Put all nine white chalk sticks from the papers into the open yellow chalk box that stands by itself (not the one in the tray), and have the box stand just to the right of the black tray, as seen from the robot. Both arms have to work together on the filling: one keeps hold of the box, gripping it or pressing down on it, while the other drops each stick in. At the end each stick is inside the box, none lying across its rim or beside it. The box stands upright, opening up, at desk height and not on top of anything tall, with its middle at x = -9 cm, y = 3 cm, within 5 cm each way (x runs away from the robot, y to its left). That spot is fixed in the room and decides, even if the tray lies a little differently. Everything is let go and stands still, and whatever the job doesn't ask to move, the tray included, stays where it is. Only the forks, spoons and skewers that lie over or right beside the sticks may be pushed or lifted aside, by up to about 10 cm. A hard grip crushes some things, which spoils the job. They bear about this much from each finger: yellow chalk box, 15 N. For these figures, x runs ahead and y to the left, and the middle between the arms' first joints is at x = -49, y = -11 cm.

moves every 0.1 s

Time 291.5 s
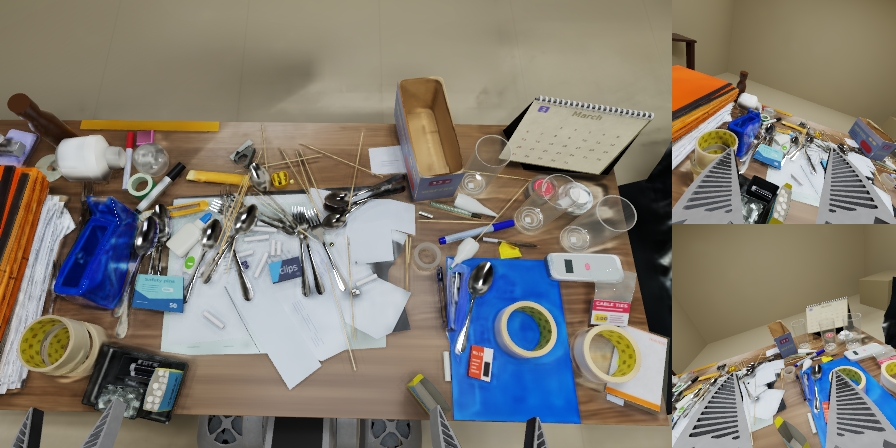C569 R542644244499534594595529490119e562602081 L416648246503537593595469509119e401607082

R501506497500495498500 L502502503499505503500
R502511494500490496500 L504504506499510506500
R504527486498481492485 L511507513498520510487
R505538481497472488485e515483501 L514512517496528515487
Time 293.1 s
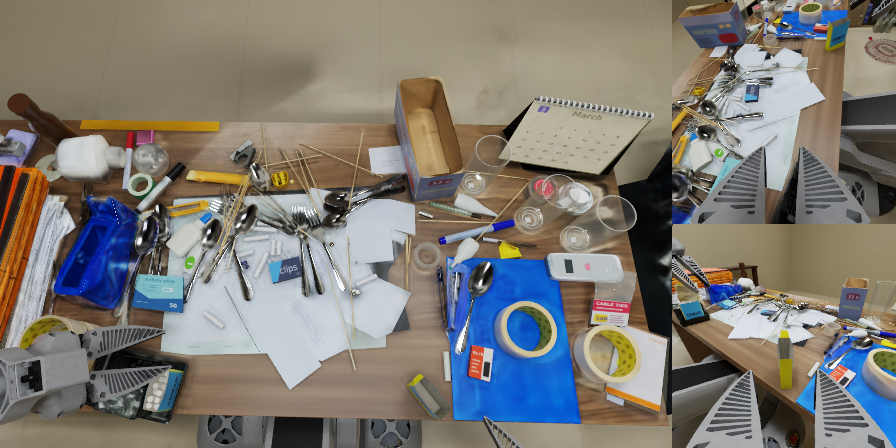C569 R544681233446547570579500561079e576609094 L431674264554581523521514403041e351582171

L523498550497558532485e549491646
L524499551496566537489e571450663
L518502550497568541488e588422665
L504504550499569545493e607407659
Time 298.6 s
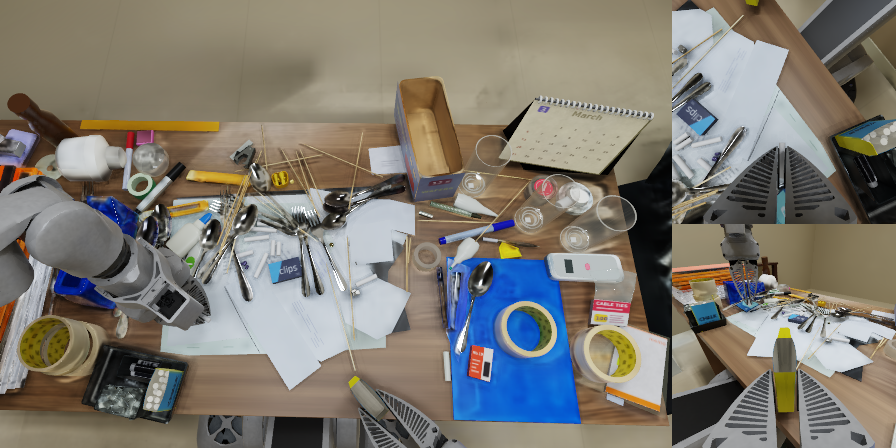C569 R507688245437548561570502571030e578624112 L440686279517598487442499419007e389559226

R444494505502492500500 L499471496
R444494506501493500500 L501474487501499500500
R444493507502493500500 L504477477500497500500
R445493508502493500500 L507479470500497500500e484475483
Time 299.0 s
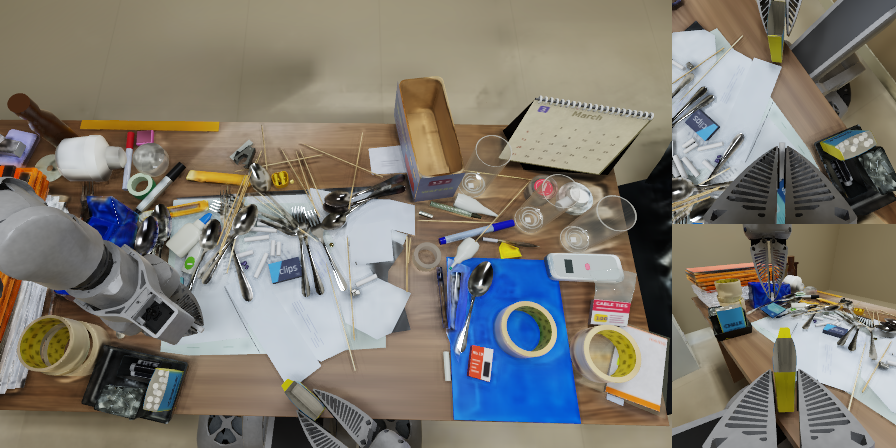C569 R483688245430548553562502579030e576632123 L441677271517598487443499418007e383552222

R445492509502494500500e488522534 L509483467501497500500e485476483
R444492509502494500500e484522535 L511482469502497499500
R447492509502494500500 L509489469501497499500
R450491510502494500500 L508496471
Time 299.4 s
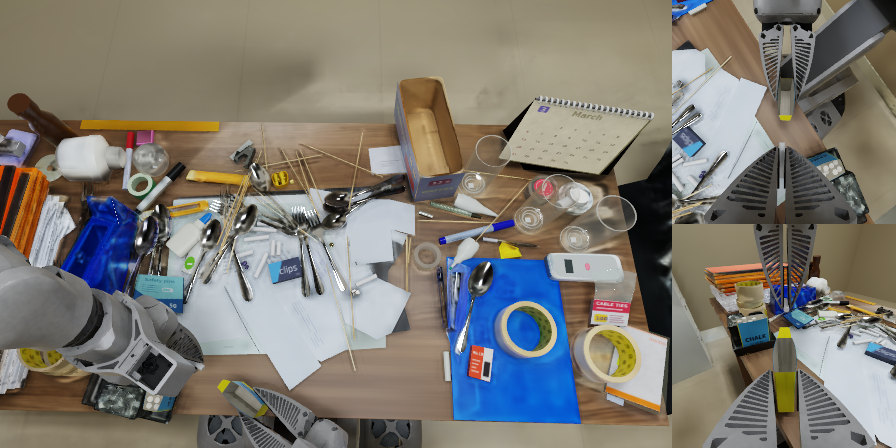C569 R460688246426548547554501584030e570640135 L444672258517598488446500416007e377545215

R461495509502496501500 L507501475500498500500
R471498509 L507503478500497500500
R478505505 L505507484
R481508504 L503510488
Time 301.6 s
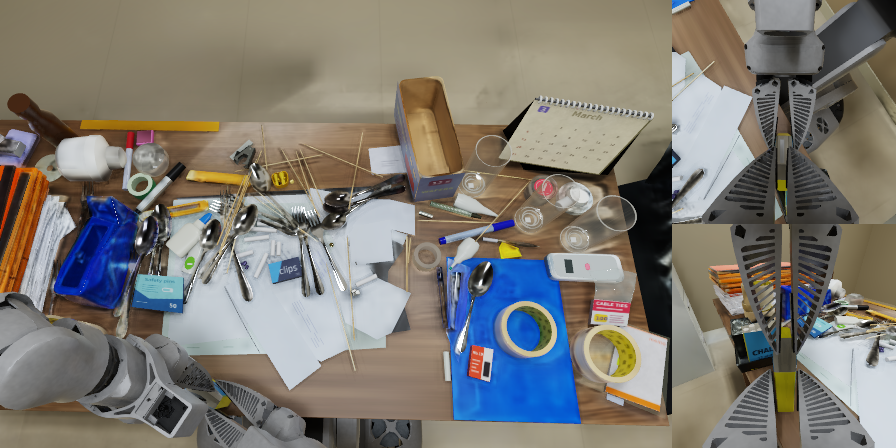C569 R447692248424547546552500586030e561646141 L447679248518598489448500414012e376548215

hold
L502498508
L504496517
L507497526500489500500
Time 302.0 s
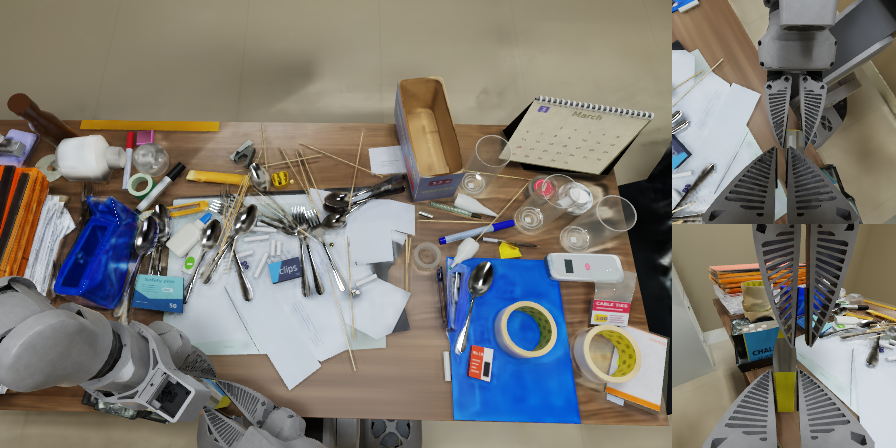C569 R447692248424547546552500586030e561646141 L448678254518598490451501413012e378548216

L509499531499477499500
L507503531499463500500
L505507527499453501500
L501510523499450501500e500529508
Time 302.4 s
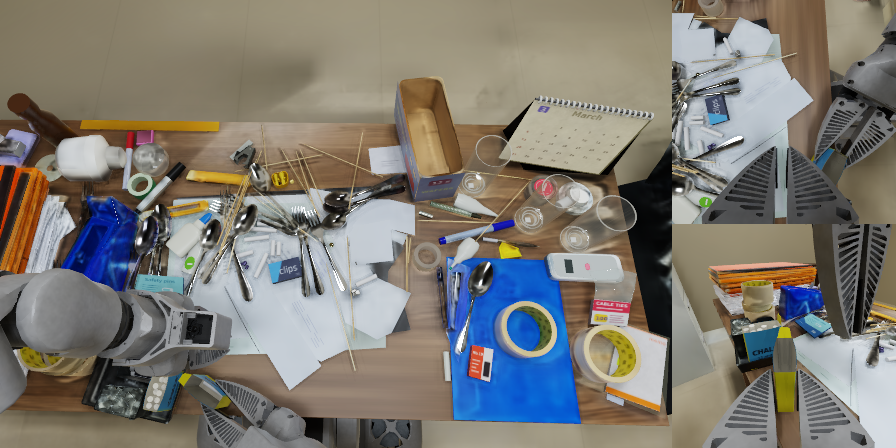C569 R447692248424547546552500586030e561646141 L454676269523597504506502400012e381551220

L499513521498450501500e502540510
L495520515496451502500
L499518518496448502500e517530515
L502515522496441501500e521519516
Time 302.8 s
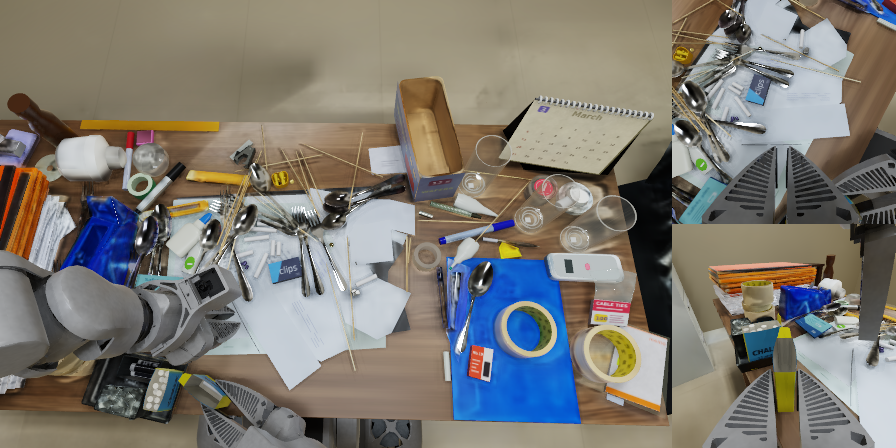C569 R447692248424547546552500586030e561646141 L455681276519597514555501417012e383562223

L502511530497431501500e525512516
L503512548497441502500e541509522
L498517562496452504500e558509528
L499524558496470504500e561512525
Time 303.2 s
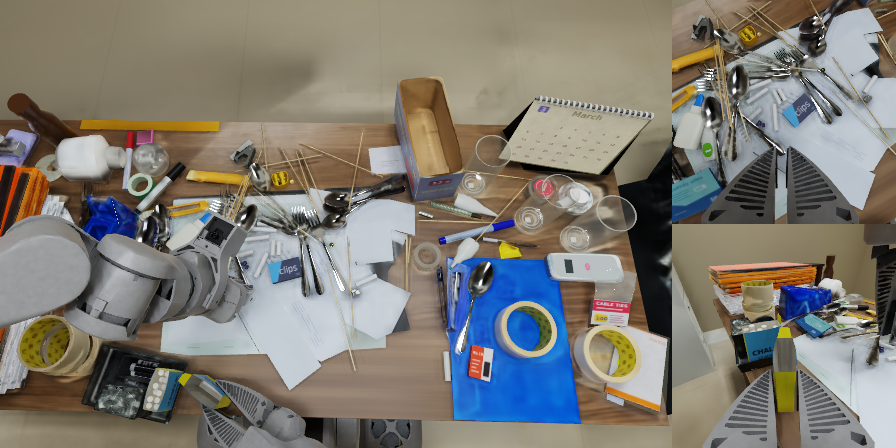C569 R447692248424547546552500586030e561646141 L458685294510597520590500457012e395565229

L508526542499489502500e552515517
L509523515
L506518502
L503510499
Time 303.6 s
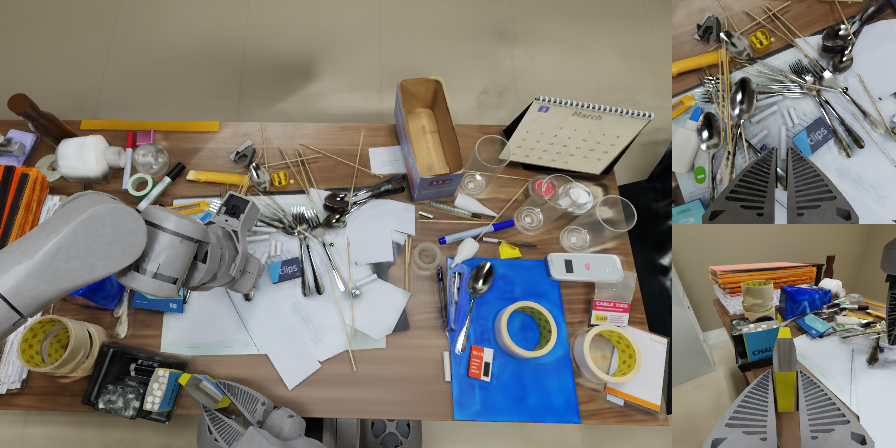C569 R447692248424547546552500586030e561646141 L460693301507598520593501462012e407569233

L502503499
hold
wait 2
L503503506
L504506513
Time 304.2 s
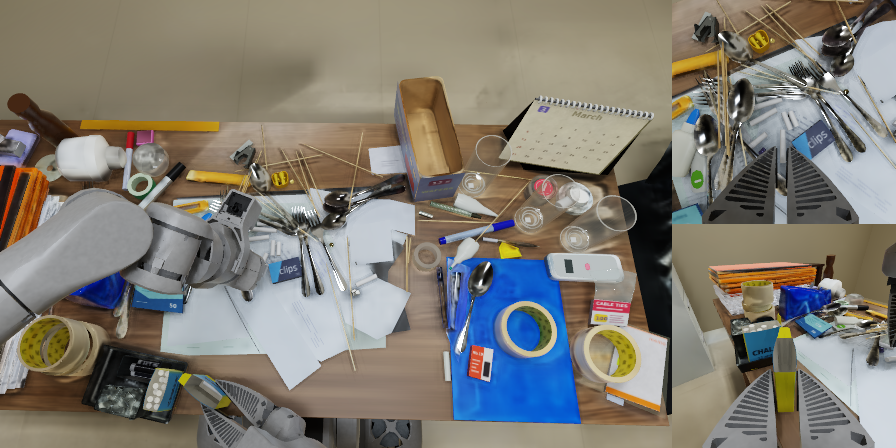C569 R447692248424547546552500586030e561646141 L461694303508598520593500463012e409570233

L503508509
L503508503
L501510501
L501511501
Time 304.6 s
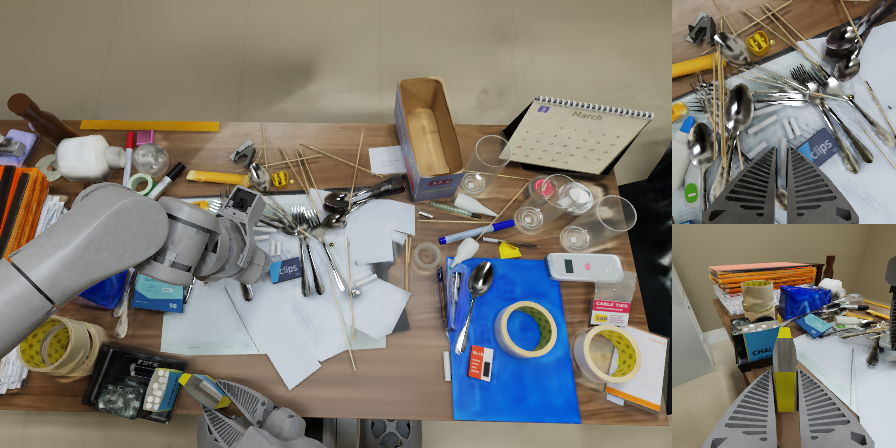C569 R447692248424547546552500586030e561646141 L462697305508598520593500462012e414571234

L501510500
L501507500
L501504501
L500502501
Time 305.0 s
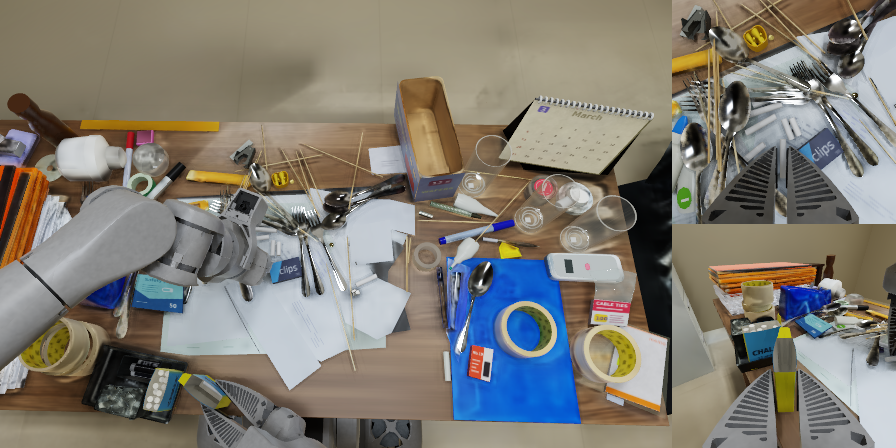C569 R447692248424547546552500586030e561646141 L462700305508598520593500462012e416573234

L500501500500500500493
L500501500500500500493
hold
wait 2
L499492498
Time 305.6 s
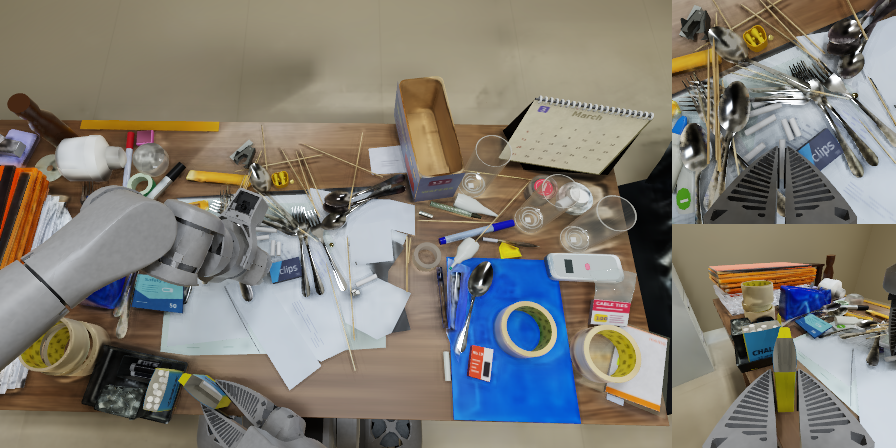C569 R447692248424547546552500586030e561646141 L462700305507598520593501462007e415572234

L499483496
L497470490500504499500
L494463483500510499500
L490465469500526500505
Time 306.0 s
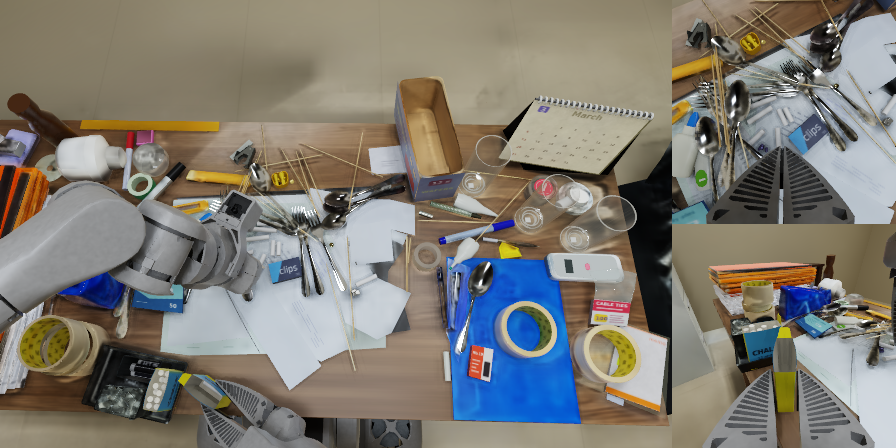C569 R447692248424547546552500586030e561646141 L460689299510598518587500450000e407567233

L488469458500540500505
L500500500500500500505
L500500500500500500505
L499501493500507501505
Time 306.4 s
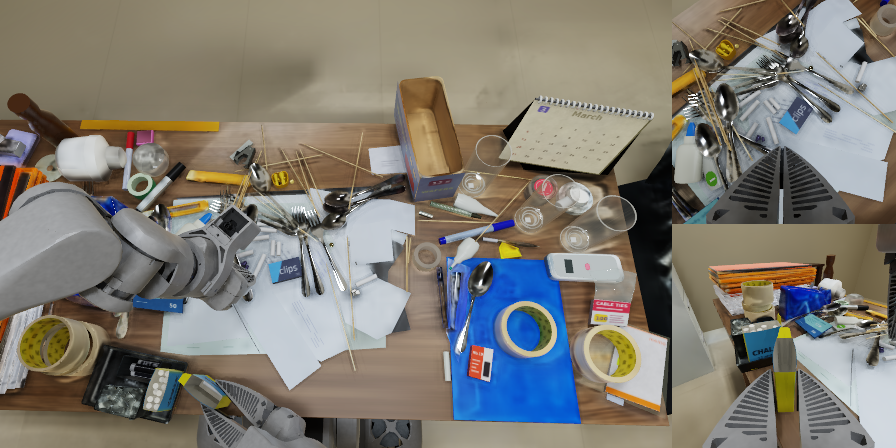C569 R447692248424547546552500586030e561646141 L459686294514598516575501433000e400564231

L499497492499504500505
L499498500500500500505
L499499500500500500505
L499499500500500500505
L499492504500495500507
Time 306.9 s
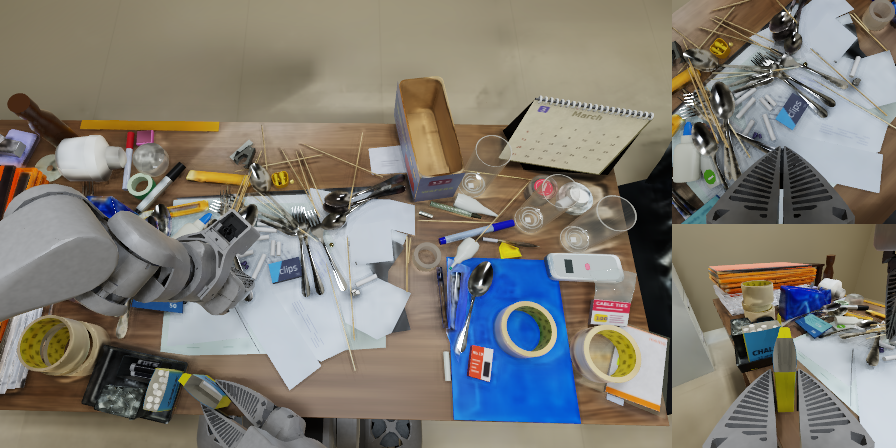C569 R447692248424547546552500586030e561646141 L459686293514598516574500433002e399563230

L499485507500490500507
L500475515500480500514
L499468520500471500512
L501492523502480500506
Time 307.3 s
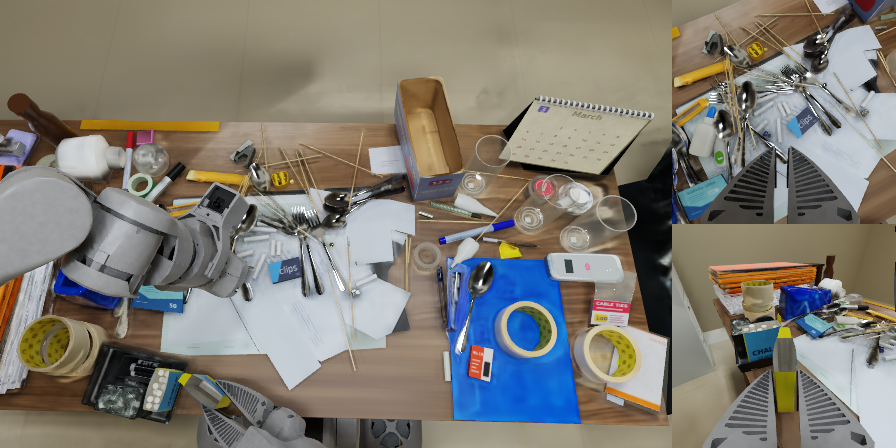C569 R447692248424547546552500586030e561646141 L459677298509598518590500457015e402561231

L501520520502491500500e518507506
L503538510500496500500e521516507
L506537510
L505530505
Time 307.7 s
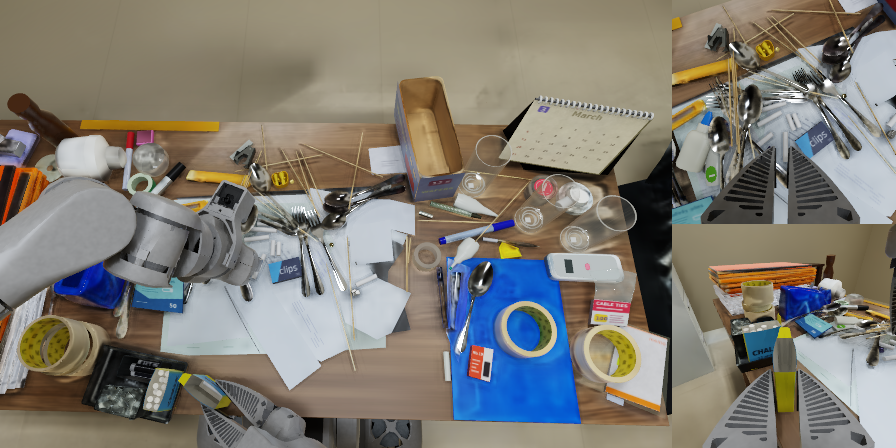C569 R447692248424547546552500586030e561646141 L459689303508598520593500463016e408566233

L504521502
L503510501
L502504499
hold
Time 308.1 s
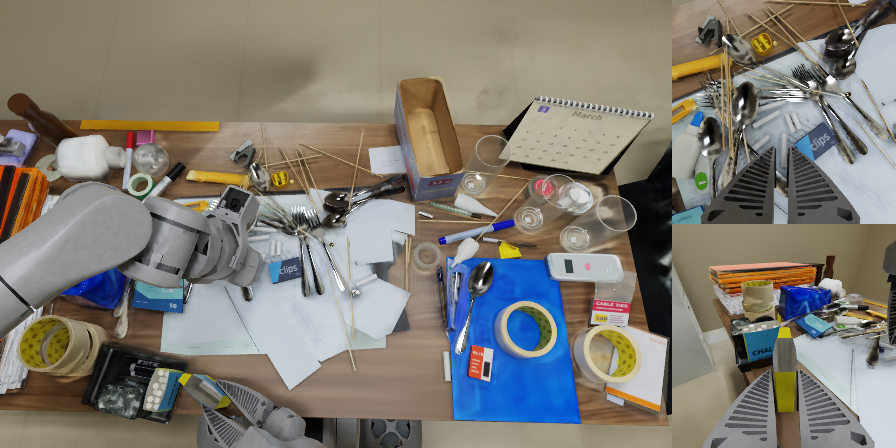C569 R447692248424547546552500586030e561646141 L460693304508598520593500463016e411568233

hold
L501503500
L501505501
L501506501
L501506501
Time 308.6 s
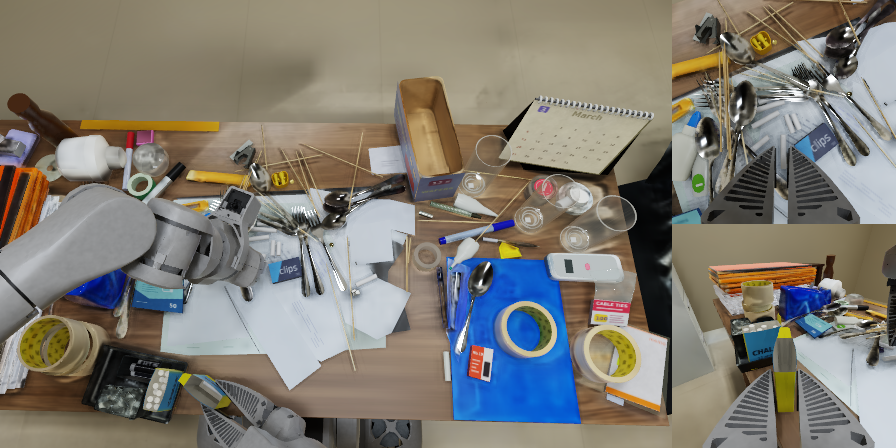C569 R447692248424547546552500586030e561646141 L460695304508598520593500463016e411569233

L501506501
L501506501
L502506501
L501506501
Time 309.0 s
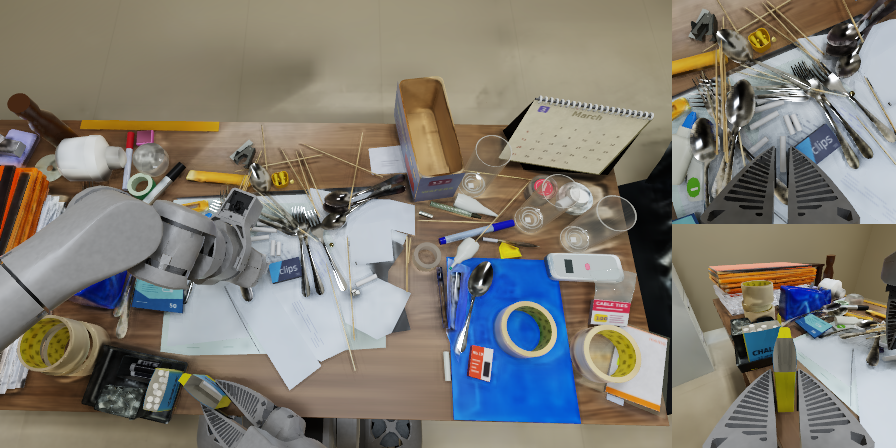C569 R447692248424547546552500586030e561646141 L461697304508598520593500463016e413570234

L501506501
L501506501
L501505501
L501504501
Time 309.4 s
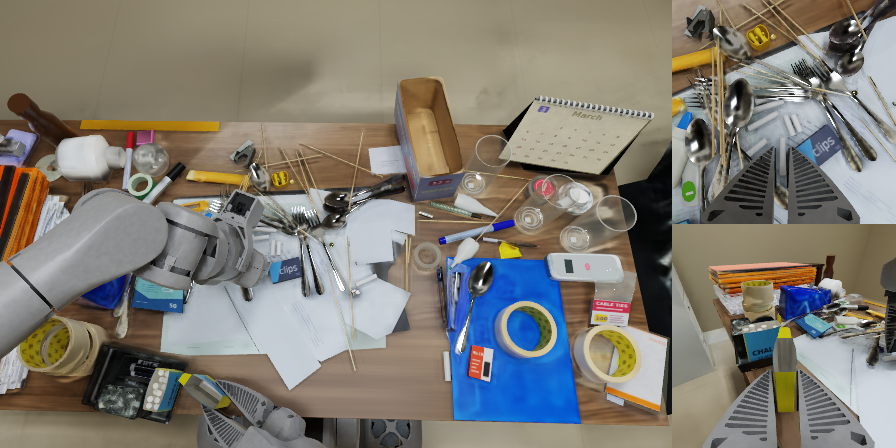C569 R447692248424547546552500586030e561646141 L461699304508598520593500463016e414571234

L501504501
L501505501
L500504501
L500503501
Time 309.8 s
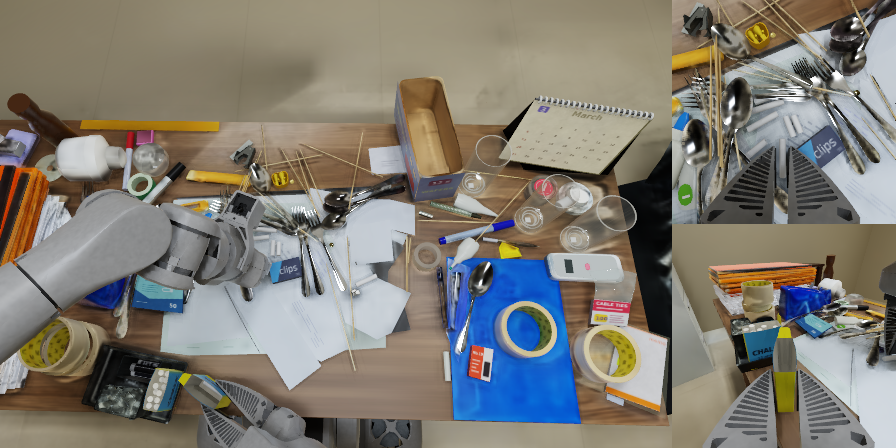C569 R447692248424547546552500586030e561646141 L461700305508598520593500463016e415572234

L500502501
L500500500
hold
hold
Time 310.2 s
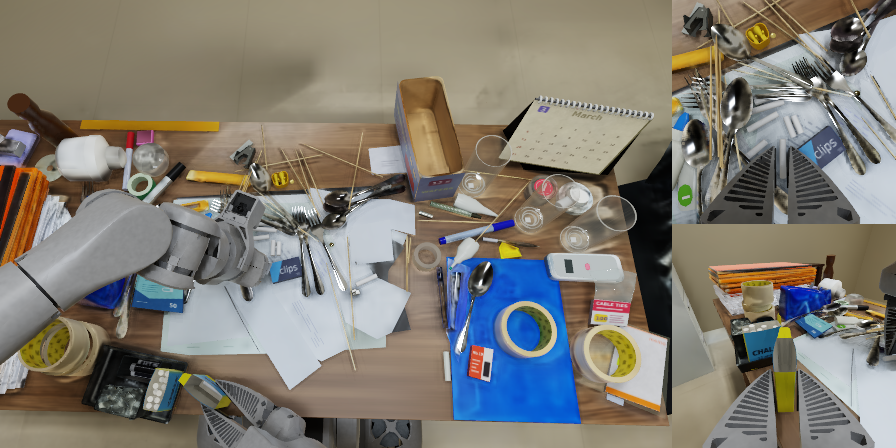C569 R447692248424547546552500586030e561646141 L461700305508598520593500463016e415572234

hold
L500500500500500500490
L500500500500500500490
hold
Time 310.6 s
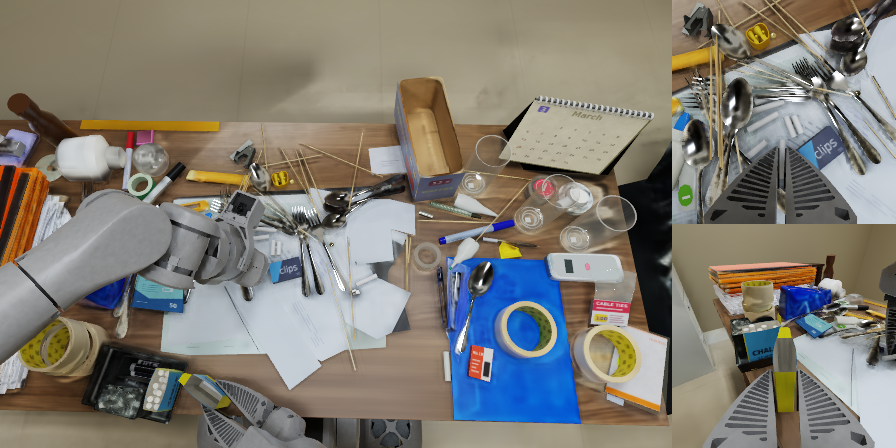C569 R447692248424547546552500586030e561646141 L461700305508598520593500463007e414572234

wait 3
L499491498
L499482497
L497470491500505500500
L495463483500510500500
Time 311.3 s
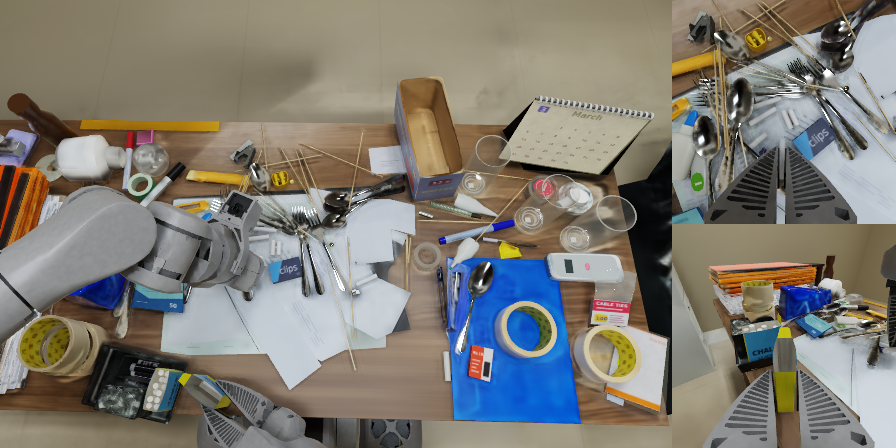C569 R447692248424547546552500586030e561646141 L460693301508598519591501458007e408567233

L492464469500525499500
L489469458500539499500
L486473451500544500500
L486472448500545500500
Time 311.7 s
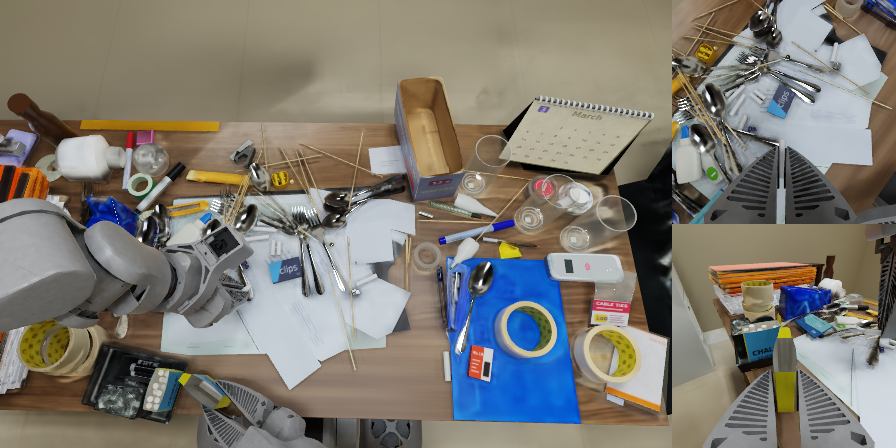C569 R447692248424547546552500586030e561646141 L456682285517598513557501418007e392557227

L486472444499547500500
L488468443500550499500e466463470
L489470442500553499500e468469469
L489475442500553499500e471478471
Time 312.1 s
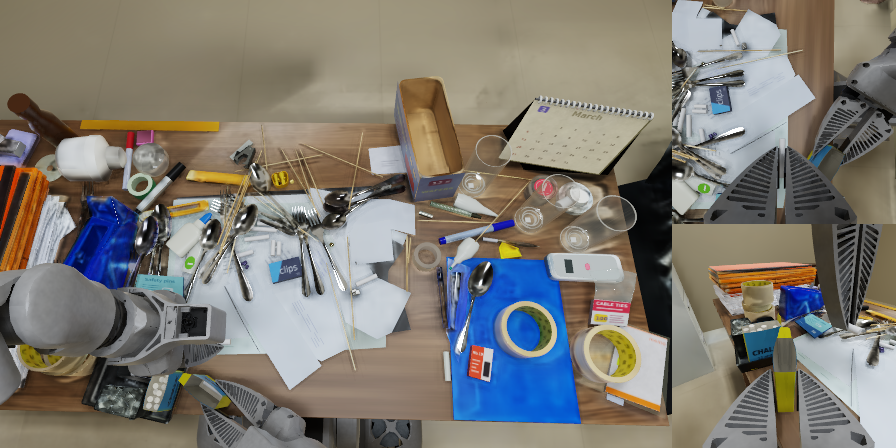C569 R447692248424547546552500586030e561646141 L450675264520598498494500400007e380547218

L491487451500545499500
L494495463500536499500
L496505477501523499500
L499511485501512499500
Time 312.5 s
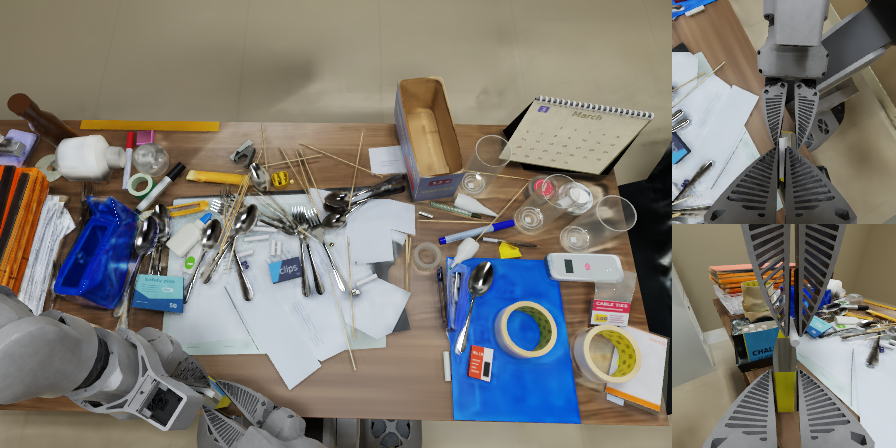C569 R447692248424547546552500586030e561646141 L447675250518598490451500413007e375546213

L499513493500505500500
L500514498
L500509502
L500503501
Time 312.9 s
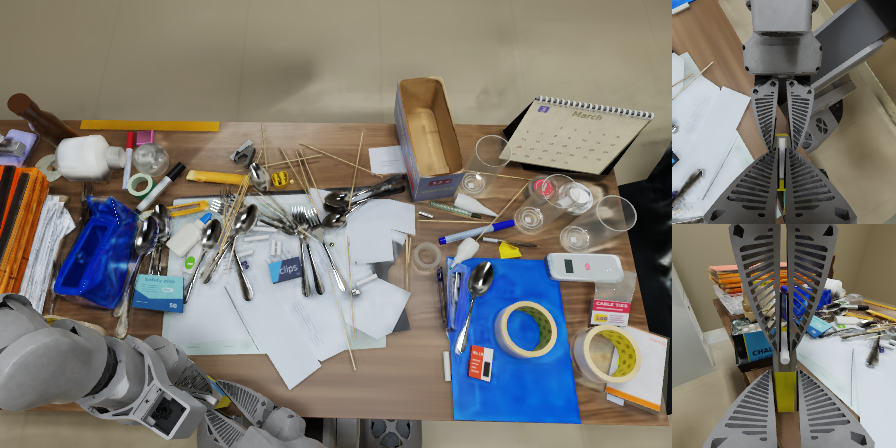C569 R447692248424547546552500586030e561646141 L446679248518598488448499415007e375547214

L500500502
L500500502
L500500503
L500500503
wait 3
L499500501
L498500502
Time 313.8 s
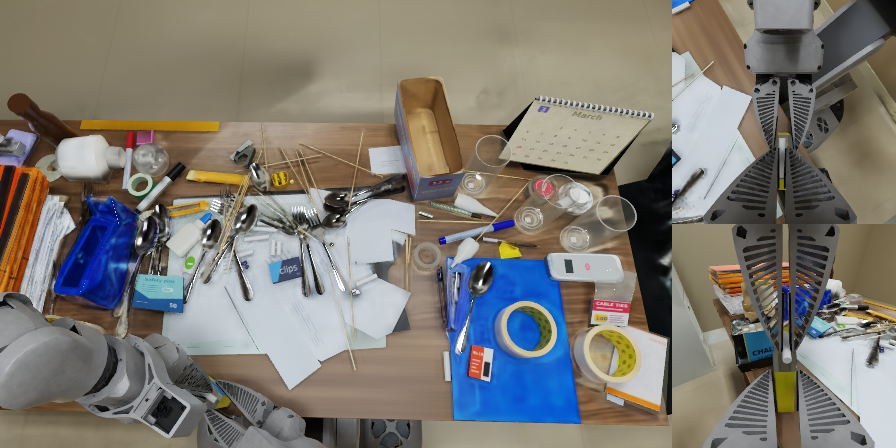C569 R447692248424547546552500586030e561646141 L446679249518598489448500415007e375547214

L498500502
hold
L499500499500500500512
L499500499500500500512
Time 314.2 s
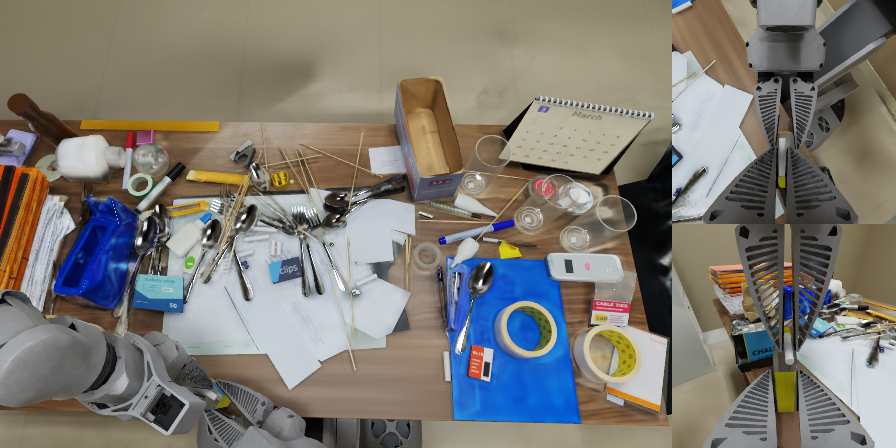C569 R447692248424547546552500586030e561646141 L446679249518598489448500415014e375547214

L499500498499500500508
hold
hold
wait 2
L507498505
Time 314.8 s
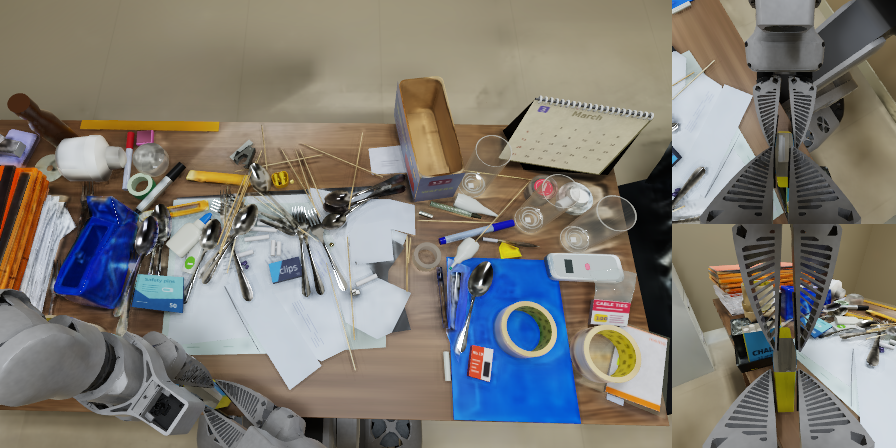C569 R447692248424547546552500586030e561646141 L446679249518598489448500415018e376548215

L514496510
L531497523500490498500
L543500533500479497500
L548507538500468497500
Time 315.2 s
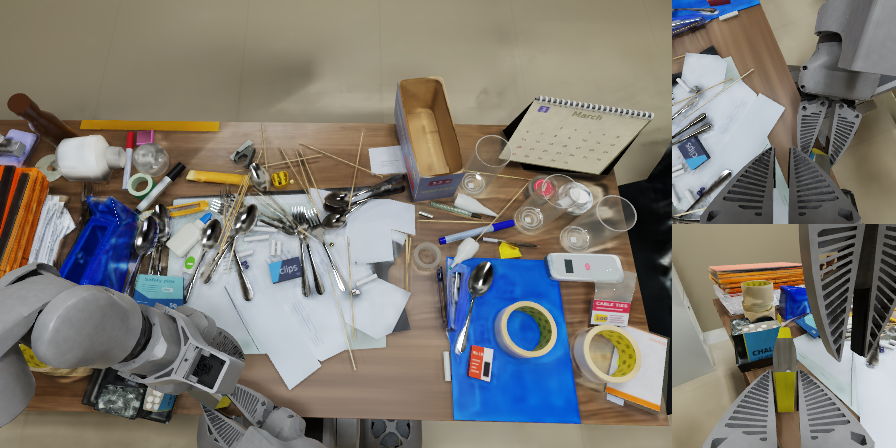C569 R447692248424547546552500586030e561646141 L461677260524597494468502405018e384550221

L551512539499462496500
L549516538499460496500e525542522
L549518536499459496500e526551520
L546525529496466497500
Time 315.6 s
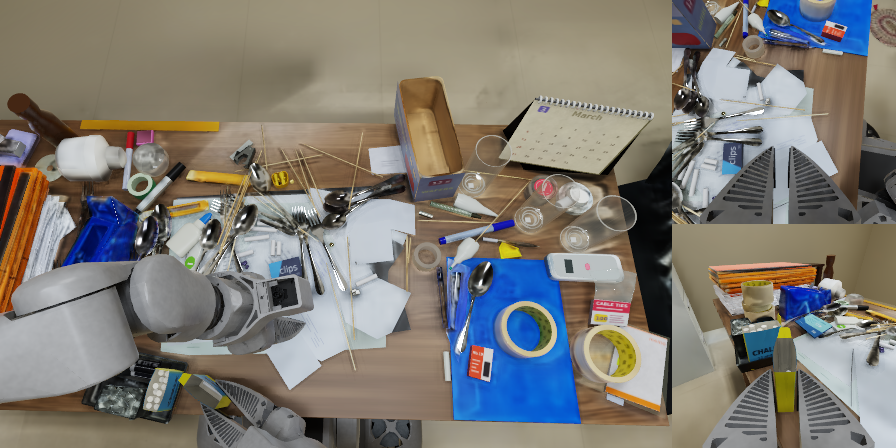C569 R447692248424547546552500586030e561646141 L484679279532594511525503403018e396563229

L549523531497473497500
L552519532498486498500
L550519530498497500500
L544516527
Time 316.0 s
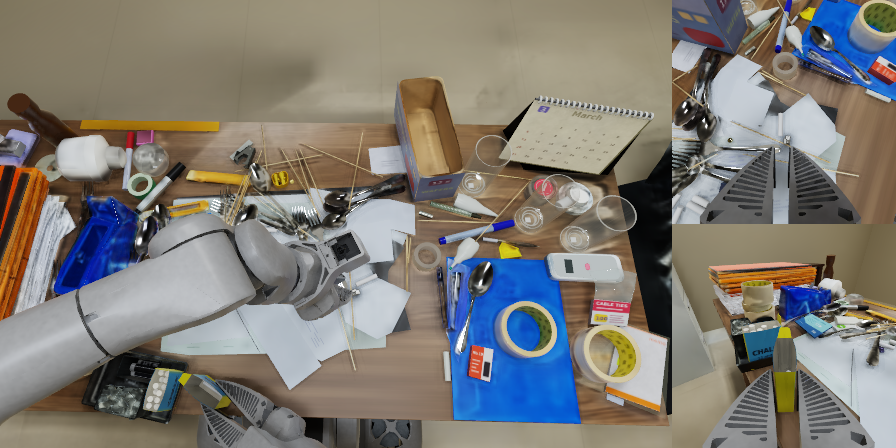C569 R447692248424547546552500586030e561646141 L502688292531594514543499410018e419572234

L536516521
L521516511
L512513503
L505507501
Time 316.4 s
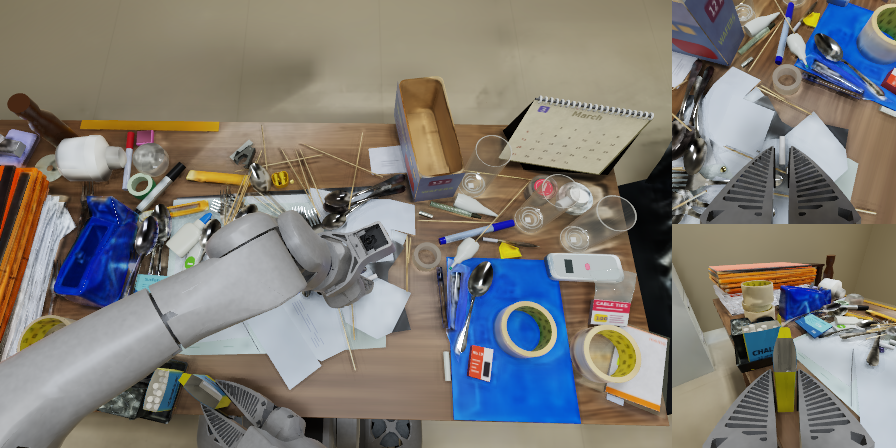C569 R447692248424547546552500586030e561646141 L510693296531594514542500409018e432574233

L502502500
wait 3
L500502501
L501504502
L501505502
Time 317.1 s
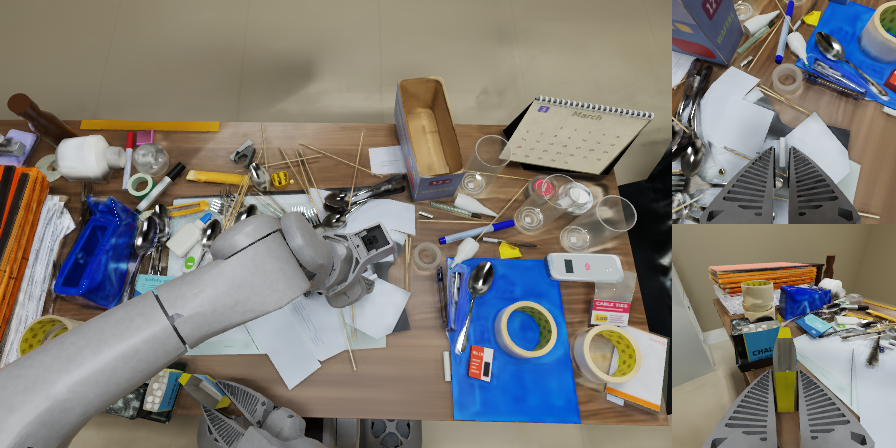C569 R447692248424547546552500586030e561646141 L510694296531594514542500409018e434575233

L502505500
L502506500
L501504500
L501504501
